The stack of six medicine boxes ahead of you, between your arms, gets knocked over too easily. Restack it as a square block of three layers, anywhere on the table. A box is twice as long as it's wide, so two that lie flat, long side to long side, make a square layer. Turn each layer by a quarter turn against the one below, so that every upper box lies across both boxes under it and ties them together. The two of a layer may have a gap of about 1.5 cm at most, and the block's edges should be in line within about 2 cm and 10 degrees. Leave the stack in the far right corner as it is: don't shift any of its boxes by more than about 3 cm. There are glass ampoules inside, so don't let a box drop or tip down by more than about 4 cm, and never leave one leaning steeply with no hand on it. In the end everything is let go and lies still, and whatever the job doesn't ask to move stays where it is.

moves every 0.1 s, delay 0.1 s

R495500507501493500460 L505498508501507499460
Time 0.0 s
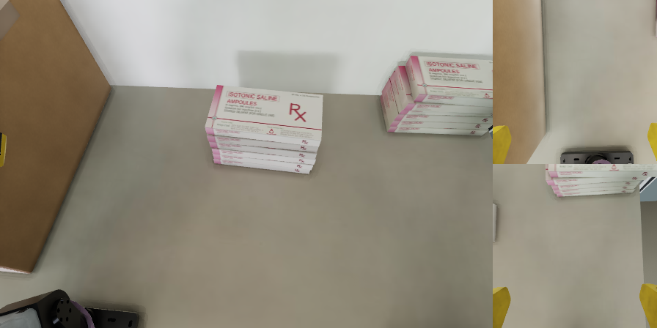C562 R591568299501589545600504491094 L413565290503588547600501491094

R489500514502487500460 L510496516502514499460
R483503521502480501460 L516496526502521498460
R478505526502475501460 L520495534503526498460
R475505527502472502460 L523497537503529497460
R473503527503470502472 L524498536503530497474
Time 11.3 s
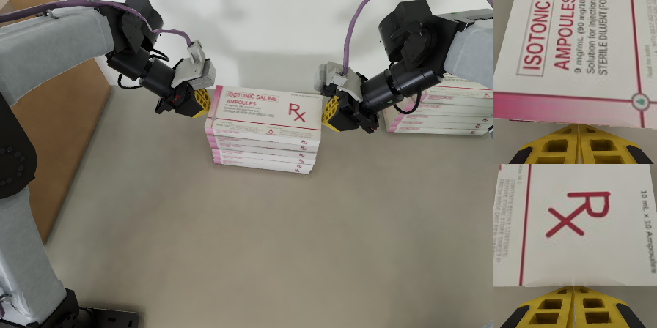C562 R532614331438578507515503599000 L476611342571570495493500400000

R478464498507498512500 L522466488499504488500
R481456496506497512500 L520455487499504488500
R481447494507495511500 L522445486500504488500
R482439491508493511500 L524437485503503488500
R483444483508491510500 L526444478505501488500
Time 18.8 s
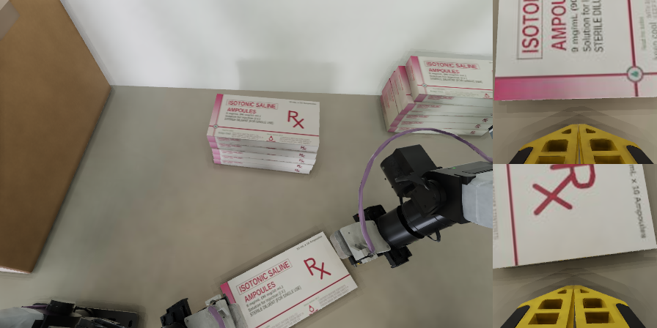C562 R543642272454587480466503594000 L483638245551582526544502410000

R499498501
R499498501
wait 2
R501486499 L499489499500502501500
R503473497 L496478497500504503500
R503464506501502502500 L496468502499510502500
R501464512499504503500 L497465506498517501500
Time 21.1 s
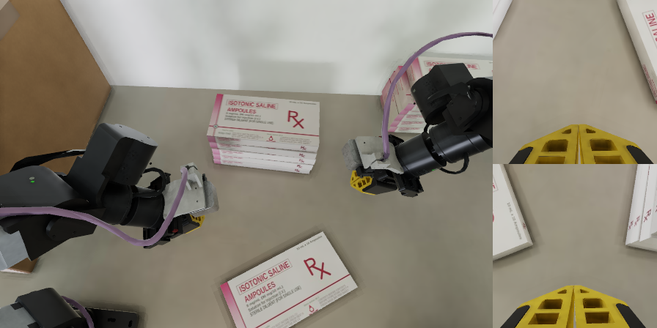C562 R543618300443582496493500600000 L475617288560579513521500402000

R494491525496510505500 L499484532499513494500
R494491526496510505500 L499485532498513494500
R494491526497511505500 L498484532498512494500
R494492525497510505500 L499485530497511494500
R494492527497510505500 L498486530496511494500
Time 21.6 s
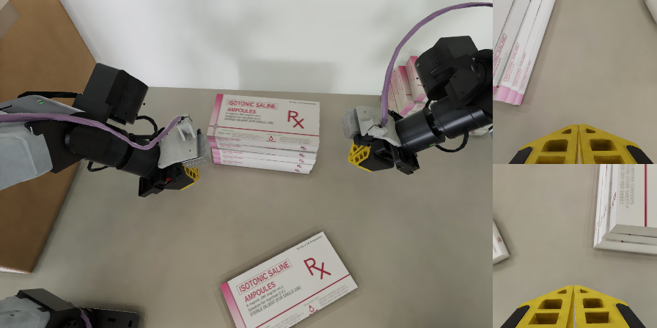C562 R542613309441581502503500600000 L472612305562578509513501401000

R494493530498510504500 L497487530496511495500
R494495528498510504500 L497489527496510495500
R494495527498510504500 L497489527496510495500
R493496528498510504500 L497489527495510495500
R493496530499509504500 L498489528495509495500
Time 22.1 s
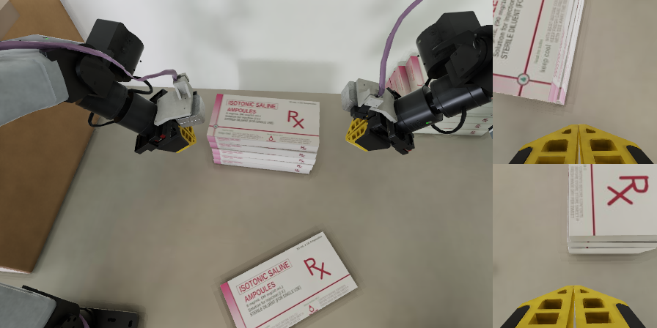C562 R541609318440580507513501599000 L470608322562578504505501400000

R493498527499508503500 L499492526495508496500
R493501523500507503500 L500495519495507496500
R494503521500506502500 L501497515496505495500
R495504519500505502500 L501498512496504495500
R495504519501504502500 L501499510496503495500
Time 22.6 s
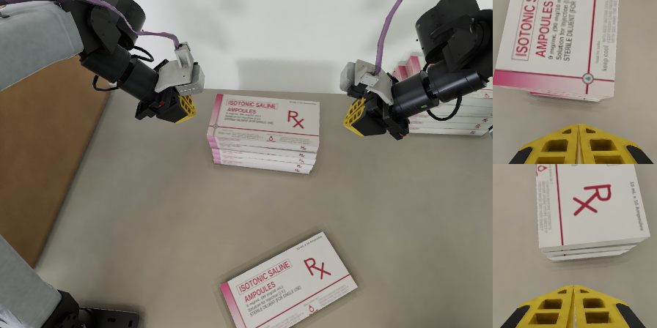C562 R540608325440579511522503598000 L469605335561579501499502400000

R495504515501503501500 L502499506496503495500
R495506513 L503502503496503495500
R494508512 L503504502495502495500
R494510511 L504504504496501494500
R493511511 L504505506496501494500
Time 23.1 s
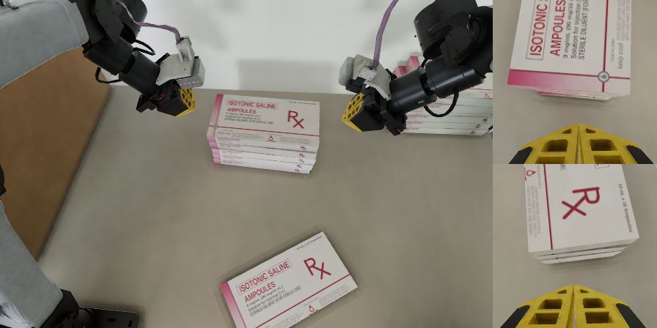C562 R540608327439579512524503597000 L469606338561579500498502400000

R492512510 L505505506497501494500
R492513509 L505504508498501494500
R494513508 L504503505498501494500
R495513507 L504501504498501494500
R496512506 L504500503498501494500
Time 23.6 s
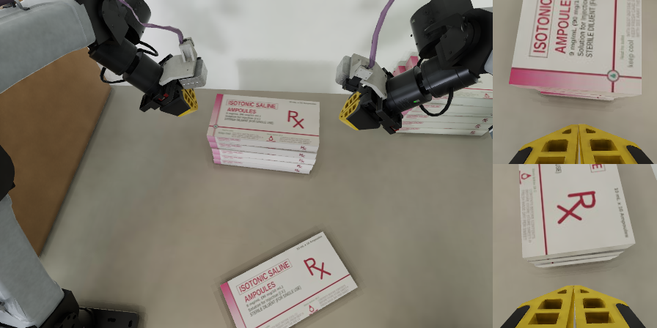C562 R539608329439578513524502597000 L469607340561579500498501400000

R496512506 L504499503498501494500
R496512505 L504500502498501494500
R496512505 L504500502498501494500
R496512506 L504501502497501494500
R496512505 L504501502497501494500
R496512505 L504501502497501494500
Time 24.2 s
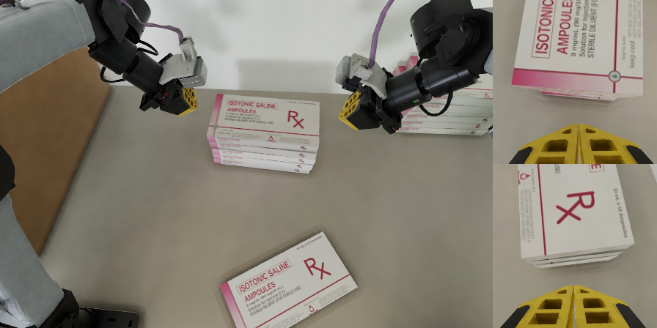C562 R539608329439578514524502597000 L469607340561579500498502400000

R496511505 L504500501497501494500
R496512505 L504500501498501494500
R496512505 L504500501498501494500
R496512505 L504500501497501494500
R496512505 L503500500497501494500
R496512505 L504500500497501494500
R496511504 L504500501498501494500
R498507502 L504500501497501494500
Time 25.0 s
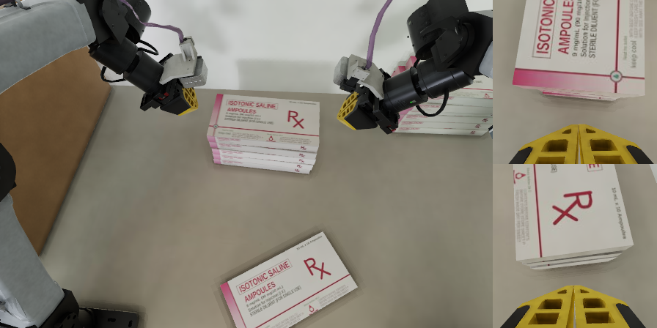C562 R538610330439578513524503597000 L469607340561579500498502400000

R499503501 L504500501497501494500
L503500501497501494500
L503500501497501494500
L503501501497501494500
L504501501497501494500
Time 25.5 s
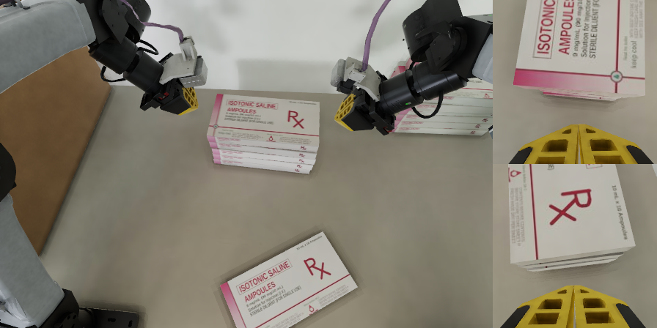C562 R538611330439578514525503597000 L469607340561579500498502400000

R499504506 L505504506498500494500
R498506512501499500500 L506508511499500494500
R496511513 L507513511499500494500
R495509513503499501500 L508514509499500494500
R495504511504500501500 L508513506499500494500
R495503509504500501500 L508513502497500494500
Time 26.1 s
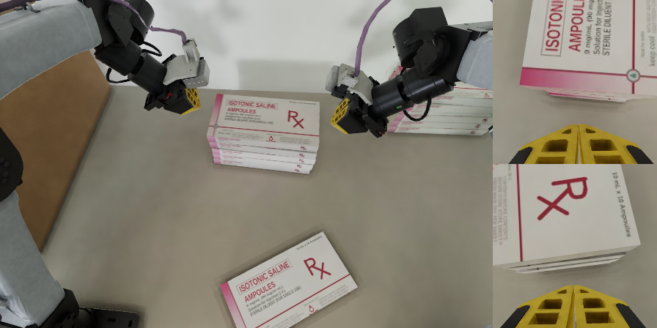C562 R537616332439579512524504597000 L470610343561579502498504400000

R496504506 L507513500496500495500
R496506502 L508513497495500495500
R496507500499500500500 L508514495494500495500
R495508499 L509514493493501495500
R496507499 L510512493494501495500
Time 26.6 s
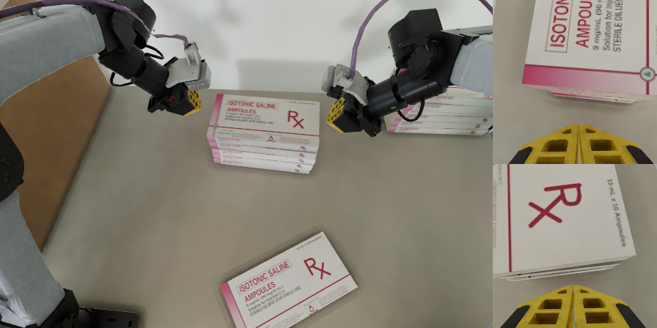C562 R535617334439578514524502597000 L470612344562579503499505400000

R497506499 L509511493494501495500
R499503500 L508509494494501495500
R500502501 L507507495495501495500
L506506496495501495500
L506506496495501495500
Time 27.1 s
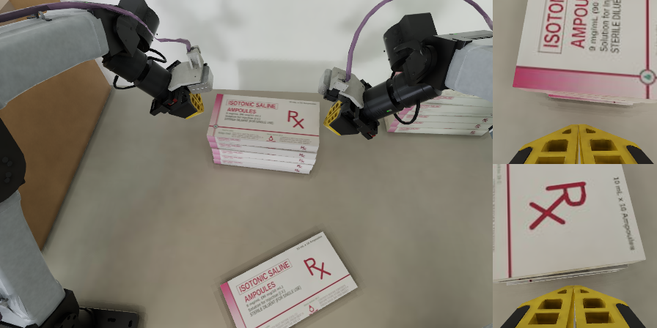C562 R534619333439578514524502597000 L471614343562579502499504400000

L506506495495501495500
L506506495495501495500
L506506495495501495500
L506506495495501495500
L506506495495501495500
L506506496495501496500
L504505496496500497500
L503502498497500498500
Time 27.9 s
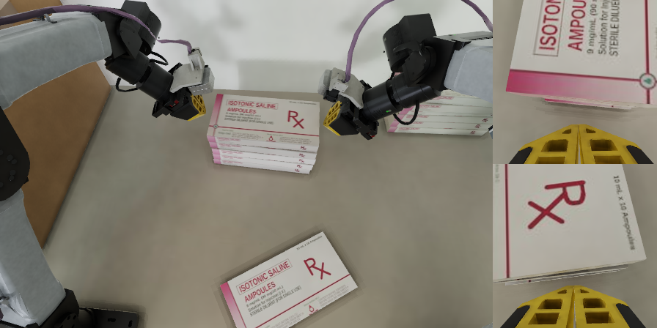C562 R534619333439578513524502597000 L472615343564577500498501400000

L502498499
L502498499
L502498500
L502498500
L501498500
L501498500
L501498500
L501498500
L501498500
hold
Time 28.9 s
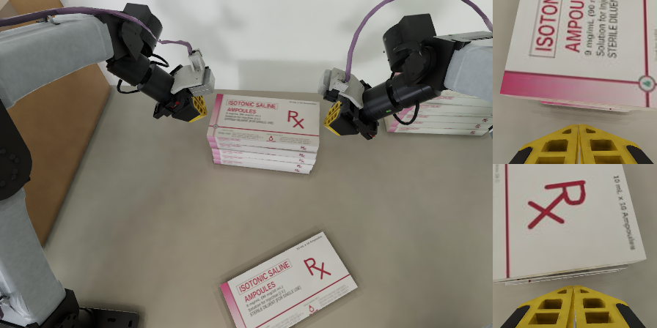C562 R534619333439578513524502597000 L472616342565576499498500400000

R495500498499498500500 L506499498500502500500
R491500497499497500500 L511499495500503500500
R486499495500496500500 L515498493501504499500
R484496495501495500500 L515498493501504499500
R483488499503496504500 L515491496501503496500
R480480501505496508500 L519485496502503492500
R477474501506495511500 L522479495502503489500
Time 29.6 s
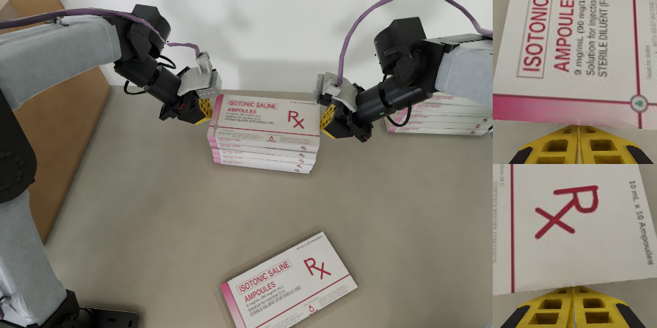C562 R532620332439579511522503597000 L475616341565576496495499400000

R474468501507494513500 L525474493503503487500
R476460500506495512500 L522466491502503488500
R478452498505495512500 L519458491502503488500
R477443496506494512500 L520449490503503489500
R477435495508492513500 L520441490505502490500
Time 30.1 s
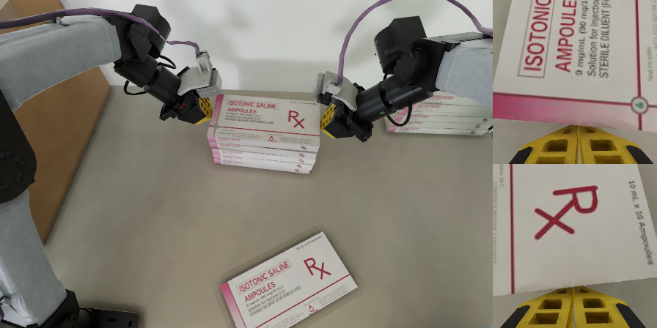C562 R532619332440579510523505597000 L476615341565576496497497400000

R474438487508489515500 L521445484508500490500
R472443480507487517500 L521452478509498490500
R470454471506484517500 L519464466509495492500
R469461466506483518500 L518472462509493493500
R468465462505482518500 L517477459509492494500
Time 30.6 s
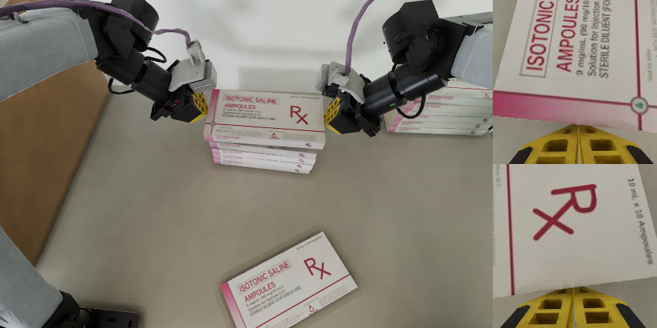C562 R532612328438578508519505598000 L475606333566576502505499400000

R467466460504482518500 L516477462510491494500
R466465462505482518500 L515476465510490494500
R466466461504482519500 L514476468511489494500
R466467460503482519500 L515476469511488494500
R466467459502483520500 L515476471511487494500
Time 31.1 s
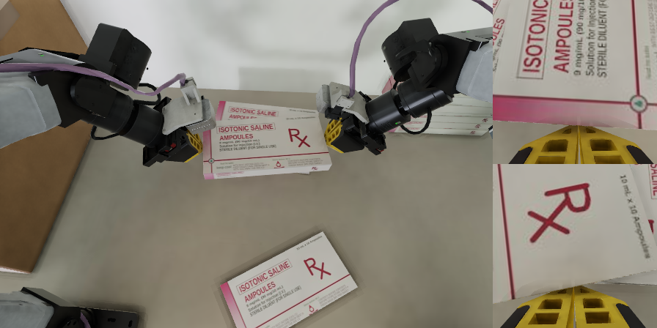C562 R531613317436577499507507600000 L474606312560579511519499402000

R466467458502483520500 L515476473511485493500
R467466457501484520500 L515475475512484492500
R467466457500484519500 L515476477511483491500
R467467458499485519500 L514476479510483491500
R470467464499487519500 L515475492510485490500
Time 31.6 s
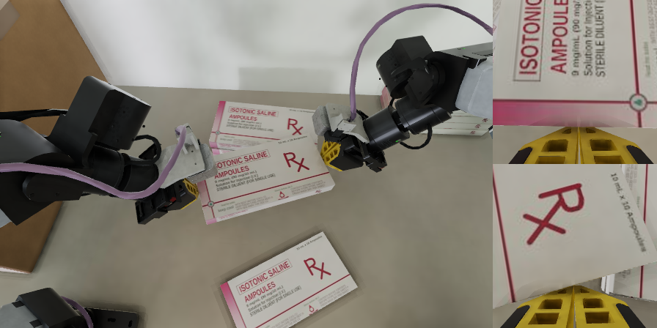C562 R528614307435575492495506600000 L474606291553583519534500406000

R469470464499488519500 L518475493511486488500
R469471465500488519500 L522474492513486486500
R471485471501489517500 L524482493514490485500
R473496482502491516500 L526487501515493484500
R475506487502492516500 L527497515515494484500
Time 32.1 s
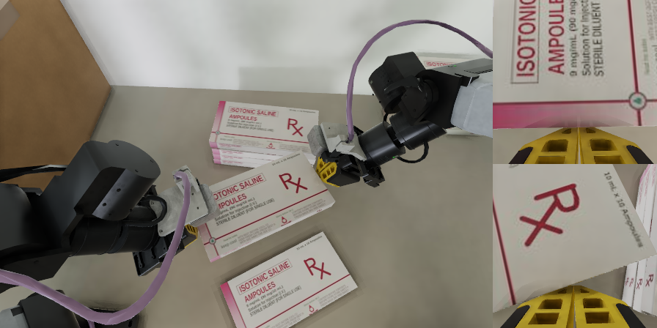C562 R526616300434574487487506599000 L474609277548585523543500410000

R477512491501494515500 L529504523515496484500
R478516491500494515500 L529503527515497483500
R479517491499495514500 L530500529516497482500
R480514491499495513500 L531495529517497481500
R481512492500495513500 L532492530518497480500
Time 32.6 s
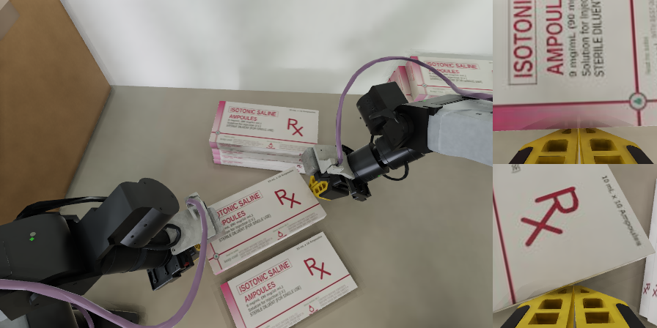C562 R525630299433573487485504599000 L473625274545586522545500411000

R485512489499496513500 L534492526517496480500
R489513485499496513500 L536493522516495480500
R491507480498497513500 L538489516515496481500
R493500479498497513500 L538484514515496481500
R493497485498498510500 L529485514513497485500
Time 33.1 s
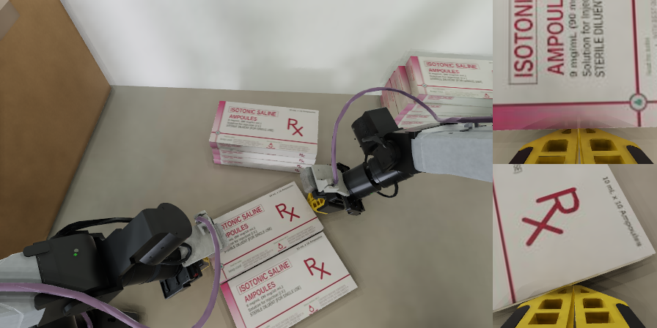C562 R526641296433573486485505599000 L475636272545586522545500411000

R494496490498498508500 L520489514511497489500
R495494495498498507500 L510491512508497493500
R498494497498498505500 L503493509507497496500
R500493498499499504500 L499495507506498498500
R501494500499499503500 L495497505505498499500
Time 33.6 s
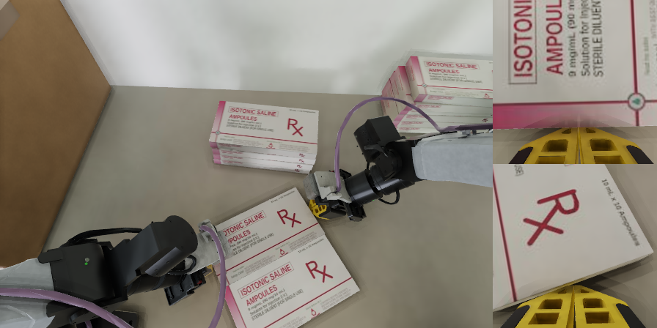C562 R527643294432572486485504599000 L475638270545586522545500411000

R501494499 L494498505505498500500
R502492500499499502500 L491498504504498501500
R504490502499499502500 L489498503504498501500
R505488503 L488497502504498501500
R505487505 L487497502504498501500
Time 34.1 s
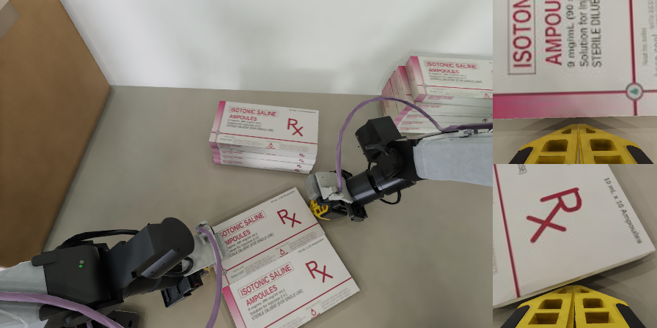C562 R528642294432572486484505599000 L474638269545587522545500411000

R503489504499499503500 L489498504504498501500
R503492504501499502500 L492498502503499500500
R504495504502500500500 L495497500502500498500
R503496503 L497497500503499498500
R503496503 L498497502503499498500
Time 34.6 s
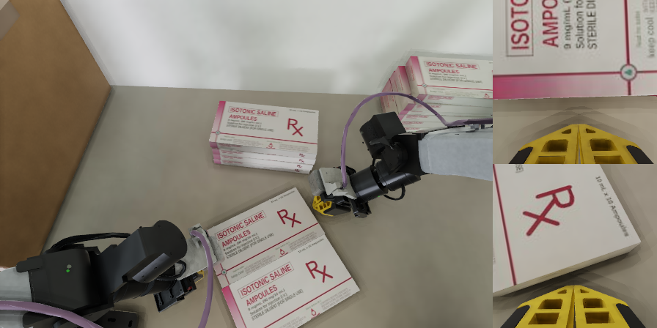C562 R529641295432572487485504599000 L472637267545587521544499410000

R502496503 L498498504504499499500
R502496503 L498499505504498499500
R502496503 L498499506504498499500
R502495503 L498498506504498499500
R502496502 L498498506504498499500
R502496502 L498498506504498499500
R501496502 L499498506504498499500
R501496502 L499498506504498499500
R501496502 L499498506504498499500
R501496502 L499498506504499499500
R501496502 L499498506504499499500
R501496502 L499498506504499499500
R501496501 L499498505504499499500
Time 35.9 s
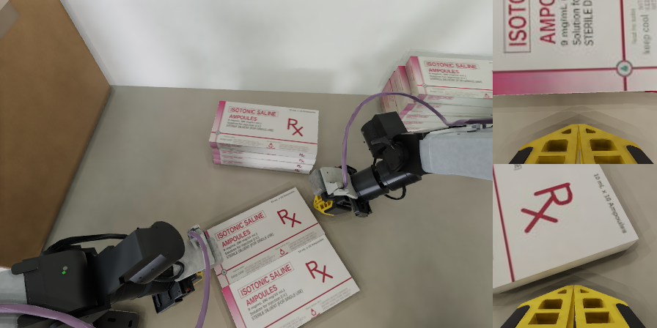C562 R529641296432572487485503599000 L471637267545587520544498410000

R500496501 L499498505504499499500
R500496501 L500498505504499499500
R500496501 L500498505503499499500
R499496501 L500499505503499499500
R499497501 L500498505503499499500
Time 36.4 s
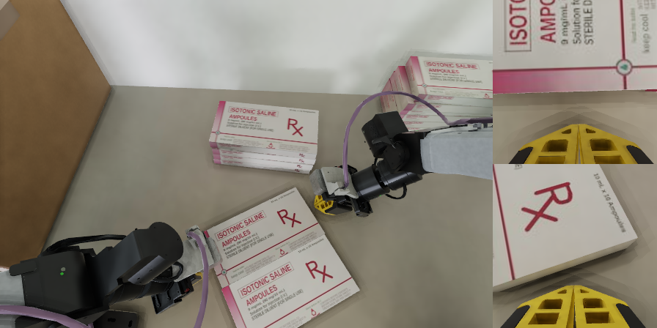C562 R530641296432572487484503599000 L471637266545587521544498410000

R500497501 L501498505503499499500
R499497501 L501498505503499499500
R499497501 L501498505503499499500
R500497501 L501498505503499499500
R502482500 L500485504504503499500
R504466498 L499472503504506498500
R508459506500502499500 L501463512505512497500
R510458512501504498500 L503460522505517496500
R511473515498506496500 L501470531504518497500
R511485512496506495500 L500479533504520497500
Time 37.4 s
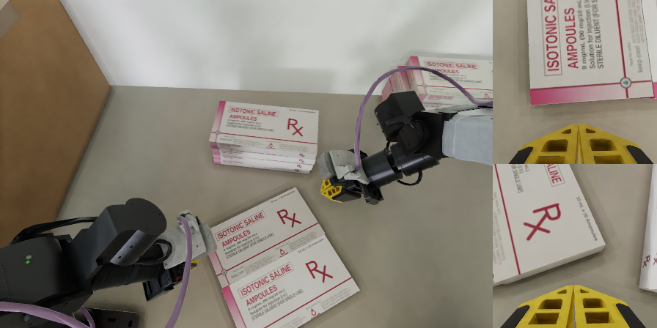C562 R532630300432573491487500599000 L471626273551583523539501408000

R510492512494507495500 L501484533504520497500
R508496509494507496500 L504486524504518496500
R507496511495507497500 L504484527504517495500
R506496511495507497500 L503483531503515495500
R506493516496508498500 L500484539502513495500
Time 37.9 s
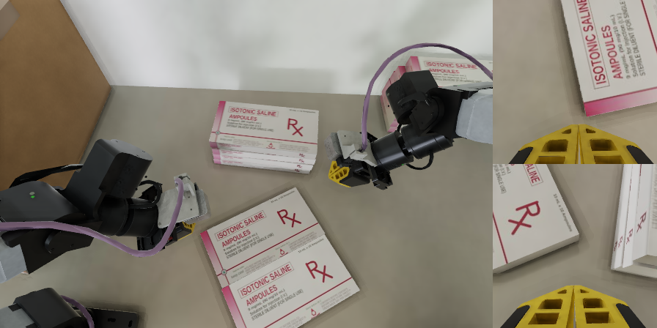C562 R535626306435576495493501600000 L469623286554582516527501404000

R504495512496506498500 L501487527502511496500
R505495512496507498500 L501486526501512496500
R504495513495507498500 L501486528500512496500
R505493516496508498500 L499485537499512496500
R505491519496508498500 L499485539499512496500
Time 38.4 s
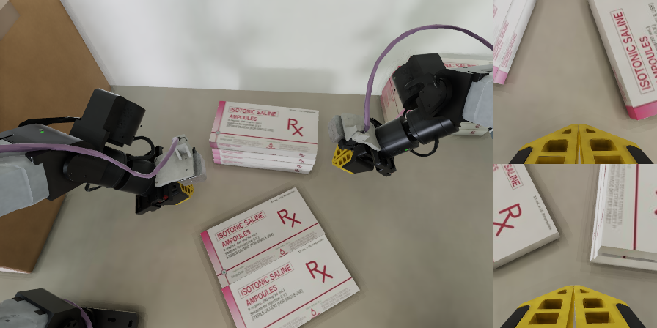C562 R537622313436577499500501600000 L468619301558581512518501402000

R504491518496508499500 L500485536498513496500
R503492517496508499500 L500487532497513496500
R502493516496508499500 L500487531496512495500
R502494517496508499500 L500488531496512495500
R502493518496507499500 L501487531496512495500
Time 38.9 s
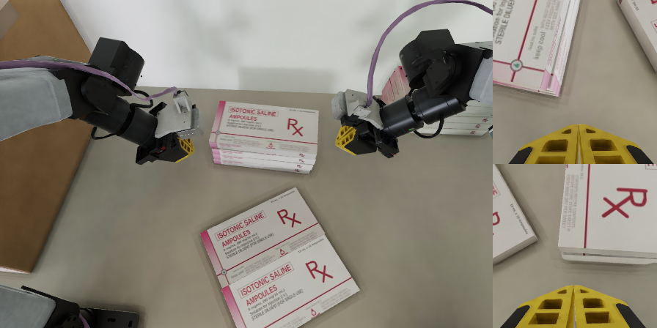C562 R538617320437577504507500600000 L468614320561579505508501400000

R501495518497507499500 L502490530496511496500
R500497515497506500500 L502493524496509496500
R499500512497505500500 L502495518496507497500
R499501511497505500500 L501497513496505497500
R499502510498504500500 L501496510497504497500
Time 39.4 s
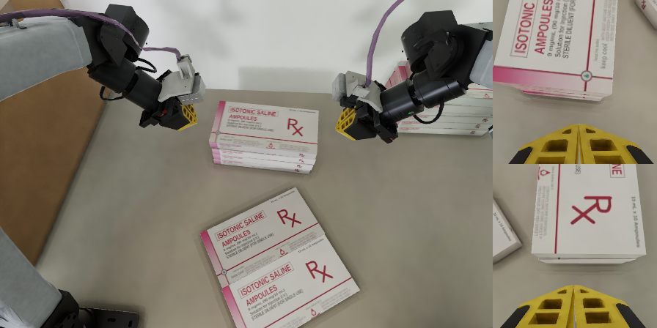C562 R538614327438578508513501599000 L468611335563578500498501400000

R498504507498503500500 L502500508497503497500
R497506506498502500500 L502502506497503497500
R496507505 L503504505497502497500
R496507506 L503505504497501497500
R495506506 L503504505498501497500
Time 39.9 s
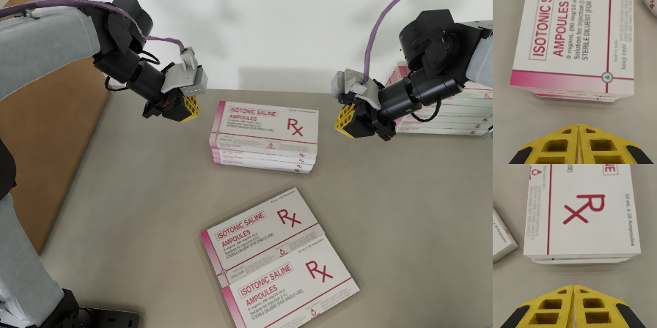C562 R538615328438578507515502599000 L469612339563578498495501400000

R495507507 L503503506499501497500
R496506506 L503502507499501497500
R496505506 L503501505499501497500
R496504505 L503500503499501497500
R496504505 L502500501499501497500
